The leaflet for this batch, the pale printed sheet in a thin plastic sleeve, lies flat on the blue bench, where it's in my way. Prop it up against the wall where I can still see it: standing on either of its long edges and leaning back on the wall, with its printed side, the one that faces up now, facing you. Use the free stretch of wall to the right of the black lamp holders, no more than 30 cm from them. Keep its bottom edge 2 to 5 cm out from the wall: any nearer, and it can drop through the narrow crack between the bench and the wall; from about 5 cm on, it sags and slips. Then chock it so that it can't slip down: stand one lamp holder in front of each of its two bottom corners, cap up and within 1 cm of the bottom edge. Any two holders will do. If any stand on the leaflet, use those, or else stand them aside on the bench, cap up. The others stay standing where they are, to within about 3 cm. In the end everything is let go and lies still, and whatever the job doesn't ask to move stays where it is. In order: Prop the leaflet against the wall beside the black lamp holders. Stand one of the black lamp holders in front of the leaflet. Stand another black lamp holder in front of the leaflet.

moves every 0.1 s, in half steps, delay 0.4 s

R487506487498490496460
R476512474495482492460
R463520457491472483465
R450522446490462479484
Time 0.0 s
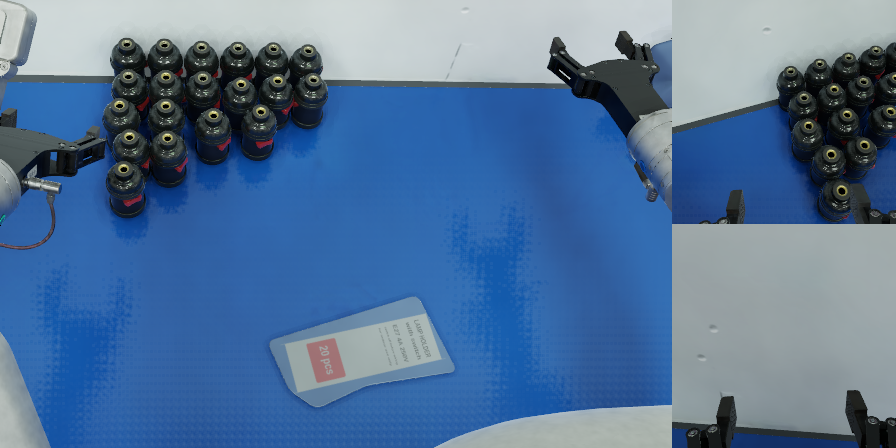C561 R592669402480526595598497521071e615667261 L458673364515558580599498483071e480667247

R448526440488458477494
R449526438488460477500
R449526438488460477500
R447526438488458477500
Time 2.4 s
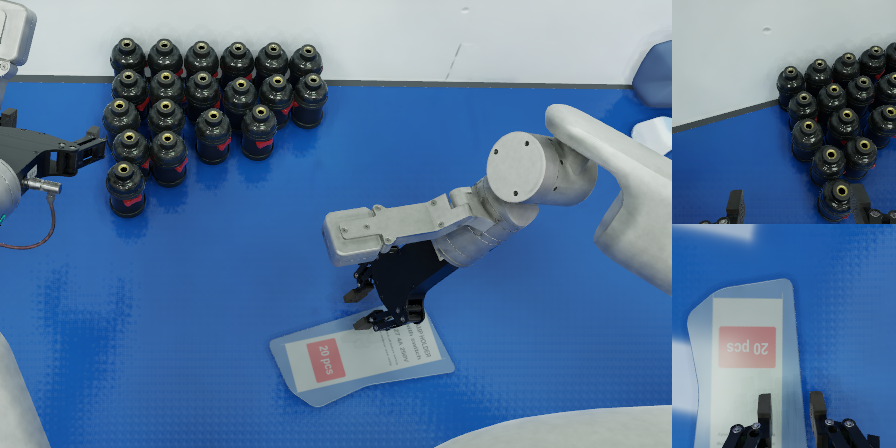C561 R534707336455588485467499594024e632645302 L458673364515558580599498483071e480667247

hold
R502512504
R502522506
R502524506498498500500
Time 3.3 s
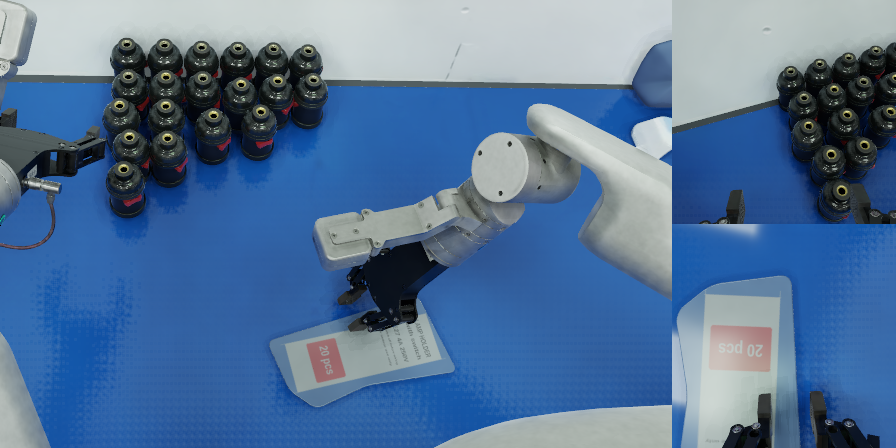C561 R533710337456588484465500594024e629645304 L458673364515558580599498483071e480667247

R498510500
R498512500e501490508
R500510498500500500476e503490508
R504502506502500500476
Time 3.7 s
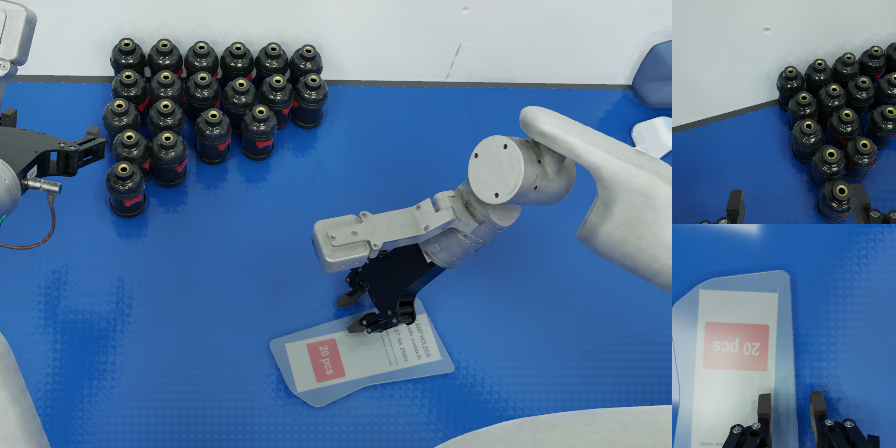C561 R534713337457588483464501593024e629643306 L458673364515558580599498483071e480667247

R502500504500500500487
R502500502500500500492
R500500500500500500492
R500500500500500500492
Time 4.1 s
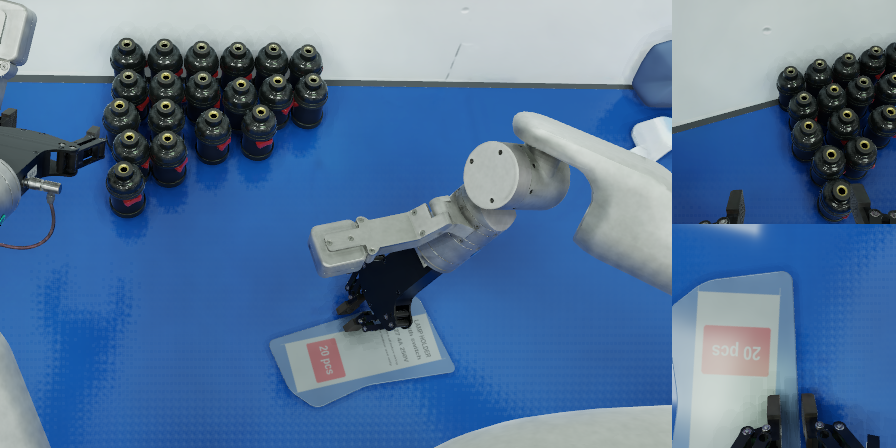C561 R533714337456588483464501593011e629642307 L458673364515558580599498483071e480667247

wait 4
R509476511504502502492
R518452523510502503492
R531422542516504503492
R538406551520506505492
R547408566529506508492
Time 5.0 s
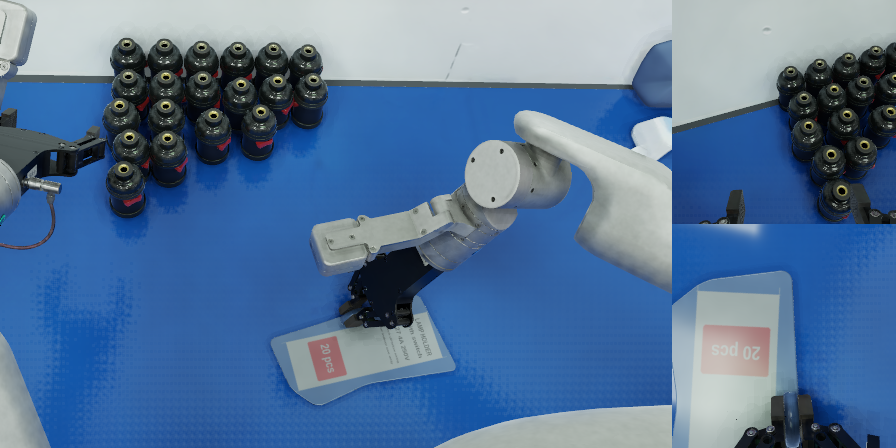C561 R533714337456588483464500593009e629642307 L458673364515558580599498483071e480667247

R555420574535508509492e565458483
R556450580539508509492e560470470
R556472582543508509492
R551496574541510509492
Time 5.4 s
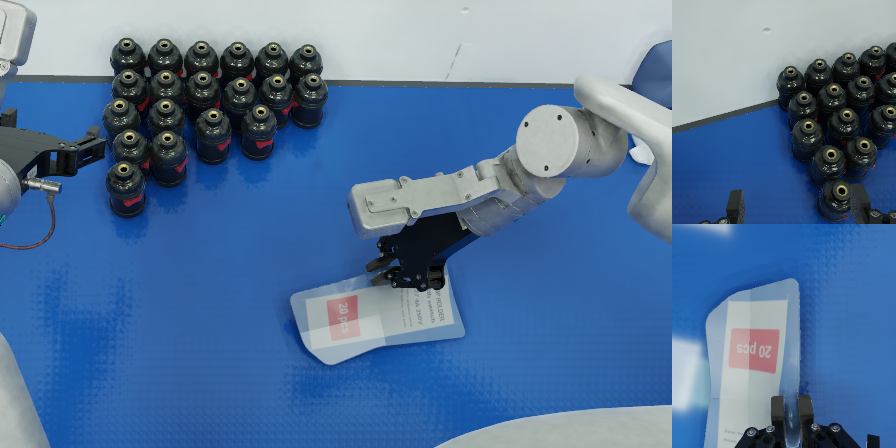C561 R539698346453588495467488594009e639636306 L458673364515558580599498483071e480667247

R547506570540508507492
R541508565540508507492
R539508567540508507492
R537516565540508505492
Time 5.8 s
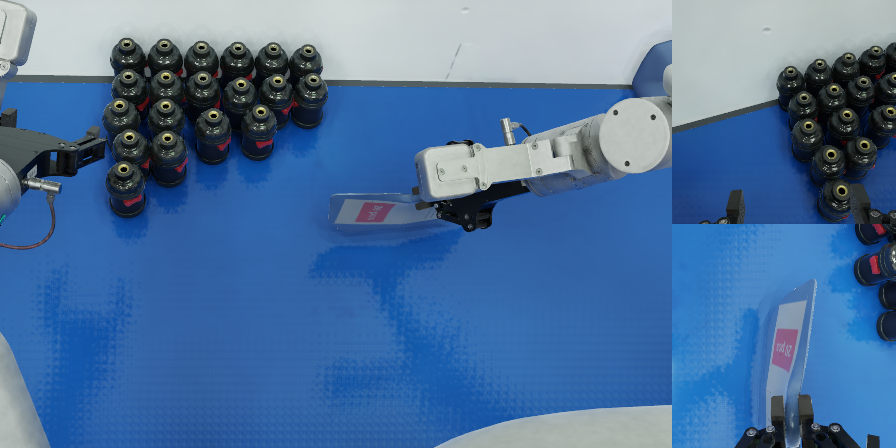C561 R549688363447581524474457587009e650631300 L458673364515558580599498483071e480667247

R533518567542508505492
R524522560538508505492
R518524556536508505492
R505524561534506505492
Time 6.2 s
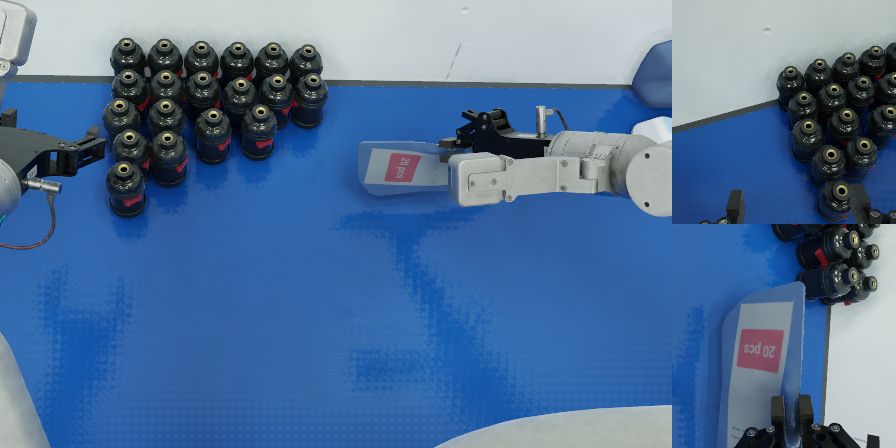C561 R557688378444566551482431570009e654632294 L458673364515558580599498483071e480667247

R499528566532506504492
R493524568522504504492
R491524566510502501492
R491510566
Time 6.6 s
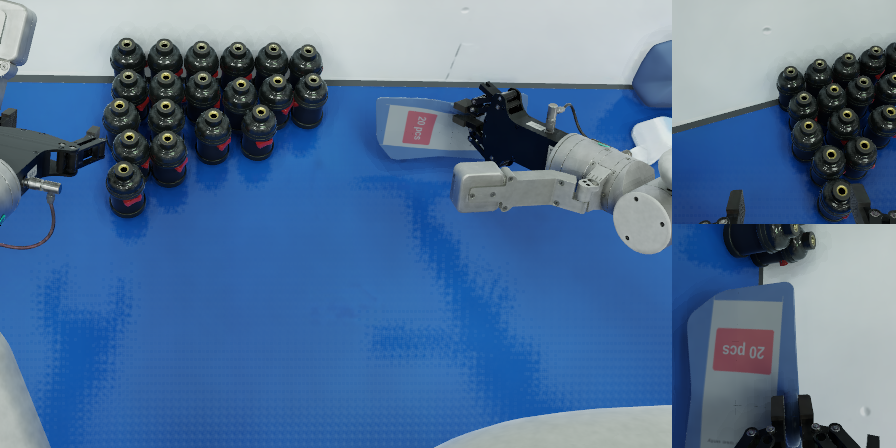C561 R561690393445545571488412546009e652636292 L458673364515558580599498483071e480667247

R491504564
R492500548
R495498536
R497498518
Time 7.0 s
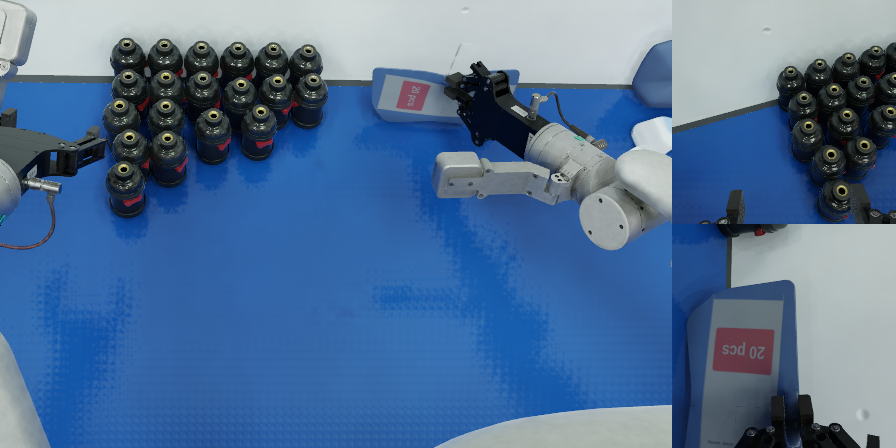C561 R561695406446534577490407534009e643642296 L458673364515558580599498483071e480667247

R498498506
hold
hold
hold
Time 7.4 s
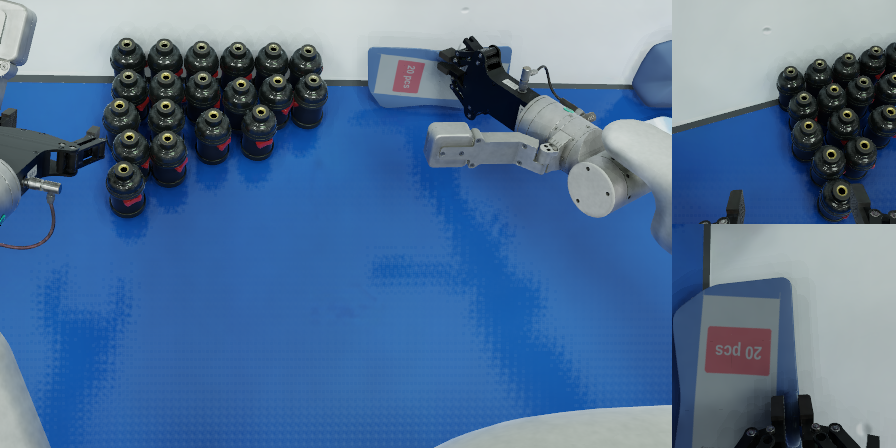C561 R560695415446534578491406534009e637642301 L458673364515558580599498483071e480667247

R497502510
R499504516
R499500518
R499500512
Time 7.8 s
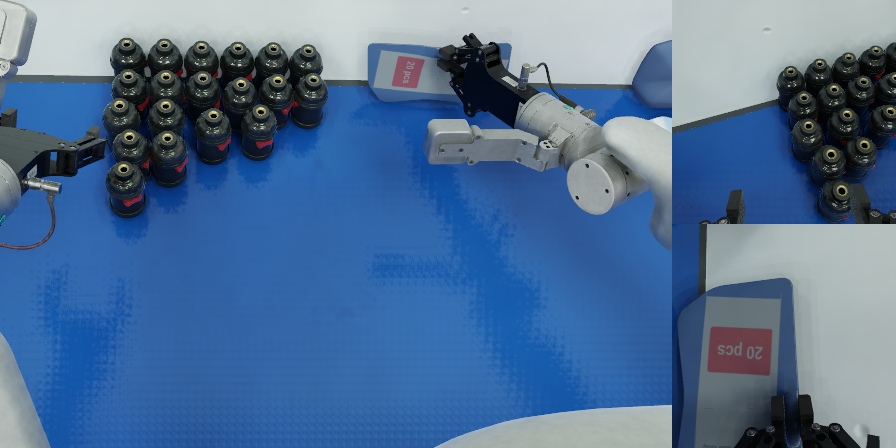C561 R560695415446533578491406534009e636642302 L458673364515558580599498483071e480667247

R497500510
R497502512
R499500516
R499500516
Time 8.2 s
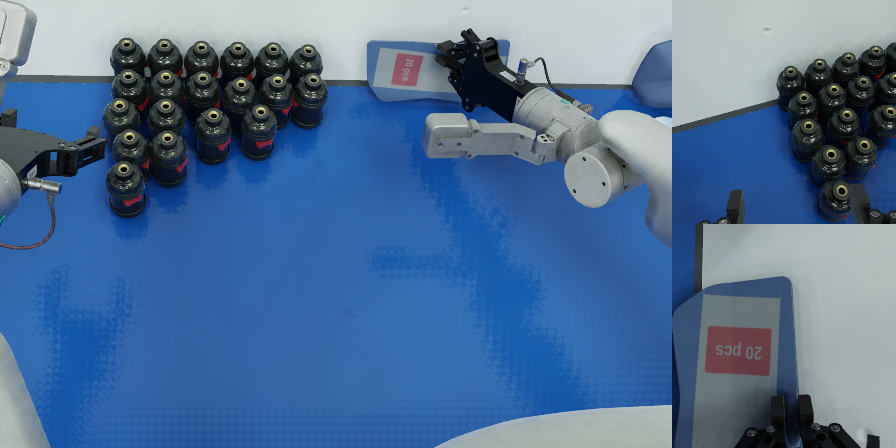C561 R560696418446534578491406534009e634642303 L458673364515558580599498483071e480667247

R499500510
hold
hold
hold
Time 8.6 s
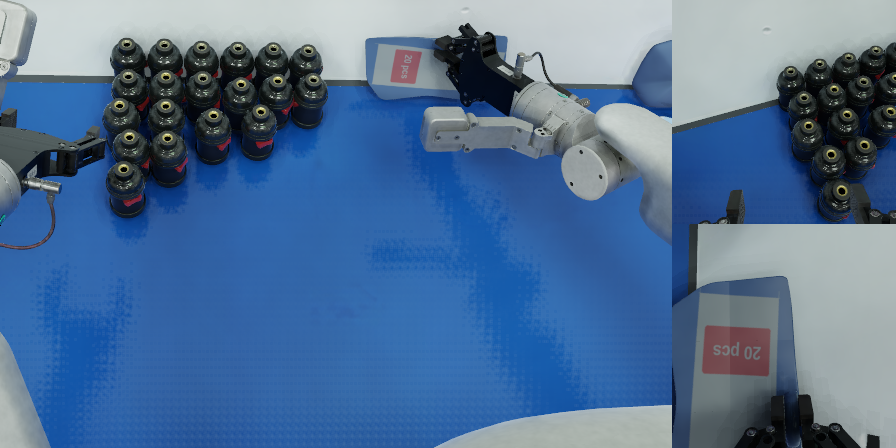C561 R560696420446534577491406534009e632642304 L458673364515558580599498483071e480667247

hold
R500498500
R500496500
R500496500
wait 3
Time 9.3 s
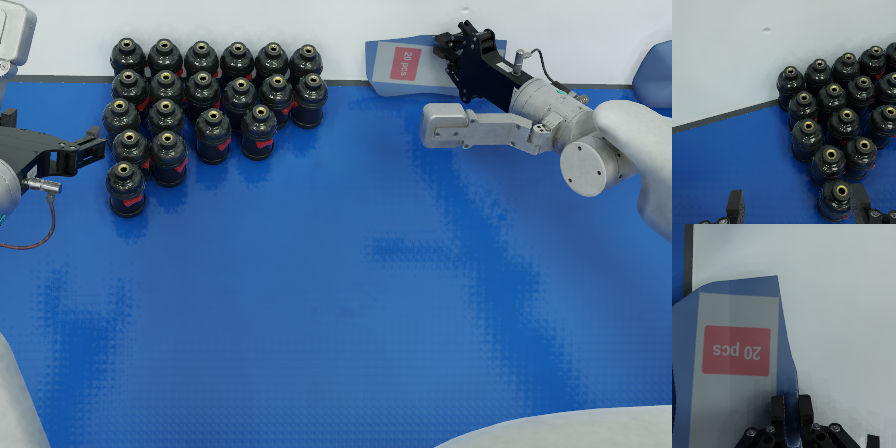C561 R559696421446533578491406534009e631642305 L458673364515558580599498483071e480667247

hold
R500498500500500500514
R500500500500500500508
R500500500500500500505
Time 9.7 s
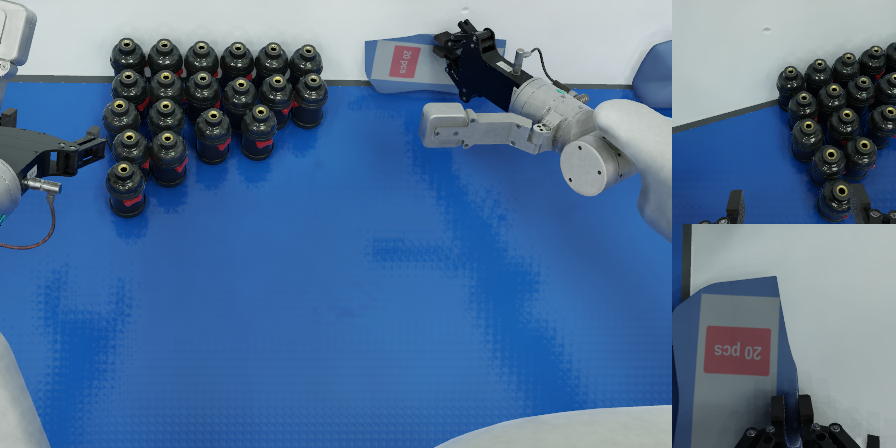C561 R559696421446533577491406534009e631642305 L458673364515558580599498483071e480667247

hold
hold
hold
hold
hold
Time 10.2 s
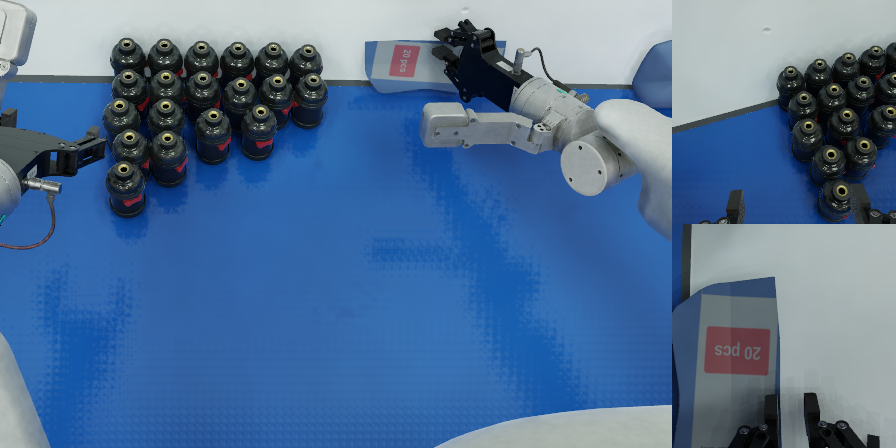C561 R559696421446533577490406534016e632642305 L458673364515558580599498483071e480667247

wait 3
R502494470
R505490438
R483496427487512513531
R463500433474524524531
R438496445472526530520
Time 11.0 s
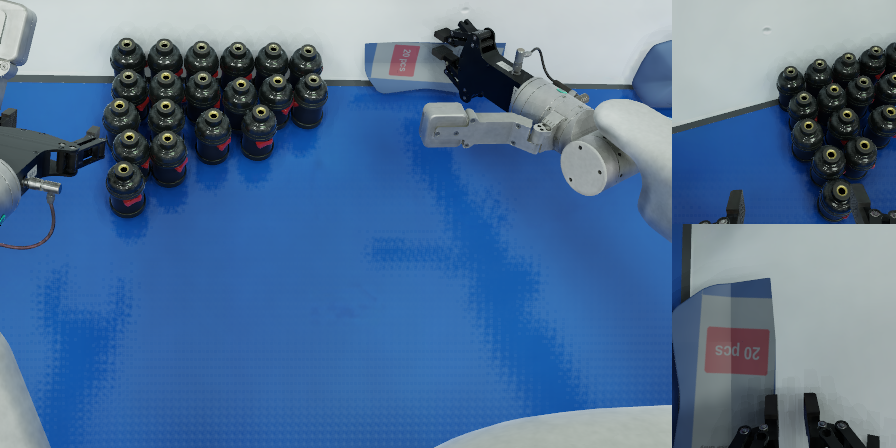C561 R559695420446533578491406533016e632642304 L458673364515558580599498483071e480667247

R435498461474528530505
R430498467474528530500
R430500467472528532500
R430498467472528532500
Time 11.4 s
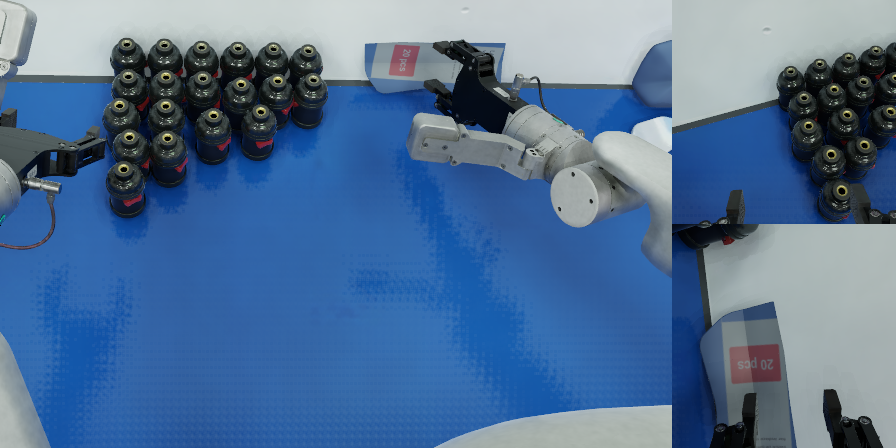C561 R556693409453537580506410544044e637645298 L458673364515558580599498483071e480667247

R432496469474528532500
R430496469474528532500
R432498469472530532500
R430498469472530532500
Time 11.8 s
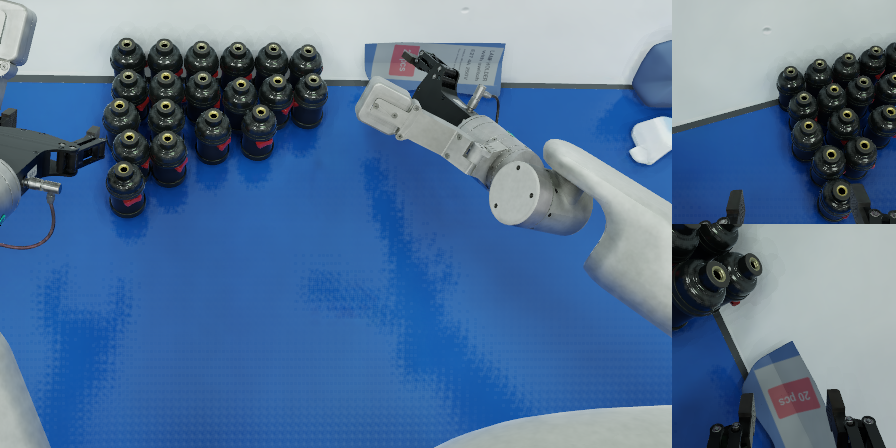C561 R544693403463544582535425556047e627652295 L458673364515558580599498483071e480667247

R432500469472530532500
R432502467472528532500
R432502467472528530500
R434502469472530530500
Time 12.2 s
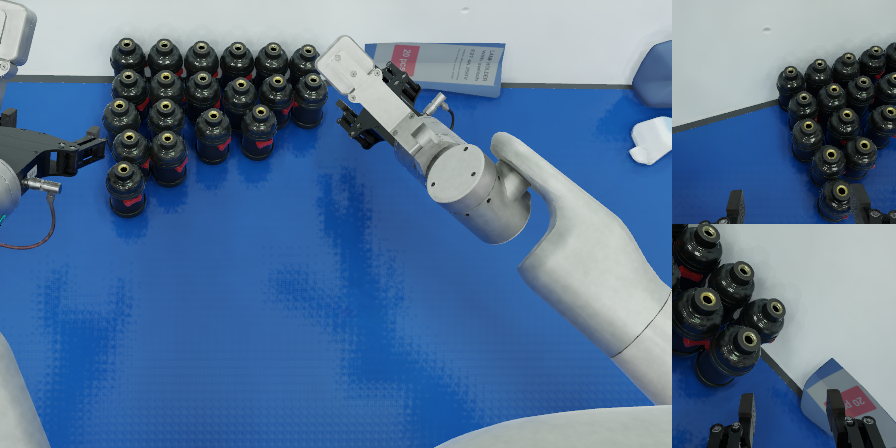C561 R532692397471553580562447558047e611659291 L458673364515558580599498483071e480667247

R432502469472530532500
R444502474476524526500
R459494487483520517500
R470492494489514511500
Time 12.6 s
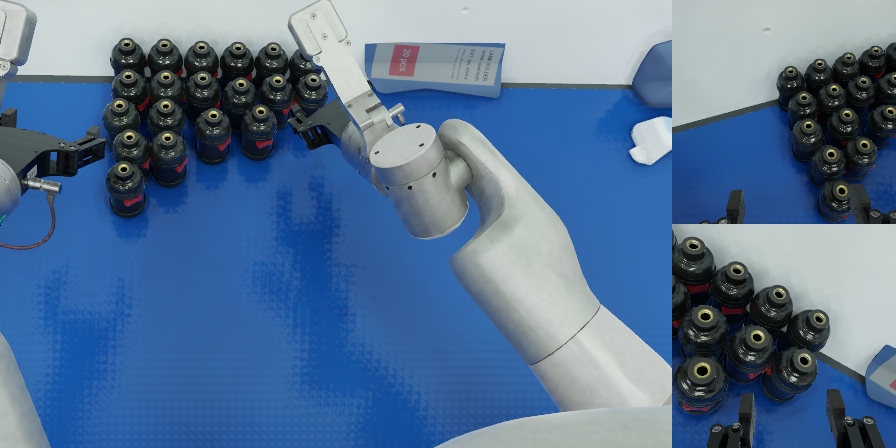C561 R521692392475562574583474549047e593661286 L458673364515558580599498483071e480667247

R482492499495510508500
R492496499498506504500
hold
hold
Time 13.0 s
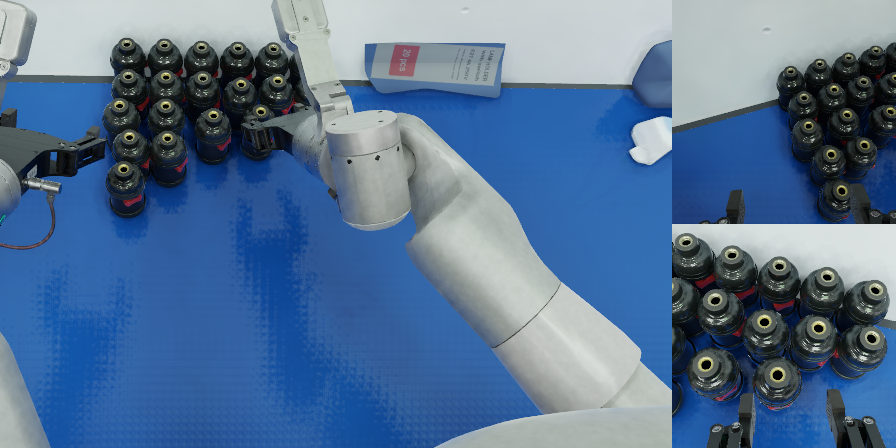C561 R511694386476570567593496538047e586658289 L458673364515558580599498483071e480667247

hold
hold
R495518510
R493530517
